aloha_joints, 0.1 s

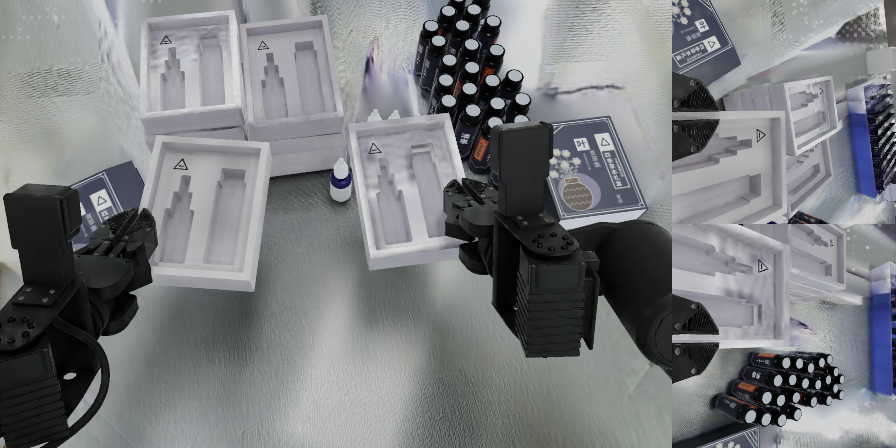R joints -21 -36 22 -130 -98 52 -79, 482 -148 223, 75 4 -66, 5 -100 0, 8. L joints -5 37 8 -140 94 72 58, 456 226 255, 81 -12 -58, -15 -99 -1, 9. Camera 159 33 842, 43 -3 -90, -8 -100 0
[-0.080, 0.649, 0.145, -2.442, 1.640, 1.254, 1.007, 0.08, -0.358, -0.634, 0.393, -2.271, -1.714, 0.908, -1.386, 0.08]

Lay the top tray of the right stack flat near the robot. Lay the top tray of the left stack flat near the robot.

[0.168, 0.597, 0.157, -2.588, 1.446, 1.175, 0.937, 0.02, -0.100, -0.772, 0.249, -2.482, -1.724, 0.837, -1.366, 0.02]
